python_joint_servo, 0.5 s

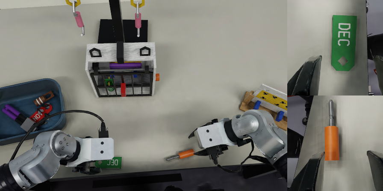R joints -26 -67 31 -4 17 -1 67, 214 -139 49, -5 61 -79, 98 20 9, 39. L joints -39 71 -43 -37 -21 49 -57, 191 106 52, -4 -40 -91, -100 6 1, 47. Camera 64 3 709, 41 -2 -91, -6 -100 0
right.servo_j([-0.446, -1.178, 0.548, -0.076, 0.294, -0.014, 1.175])
right.gripper.move(0.039)
left.servo_j([-0.679, 1.235, -0.744, -0.646, -0.359, 0.854, -1.000])
left.gripper.move(0.047)

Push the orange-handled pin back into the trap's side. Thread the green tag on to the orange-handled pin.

right.servo_j([-0.484, -1.182, 0.571, 0.028, 0.336, -0.035, 1.298])
right.gripper.move(0.038)
left.servo_j([-0.680, 1.234, -0.738, -0.651, -0.359, 0.857, -0.999])
left.gripper.move(0.048)
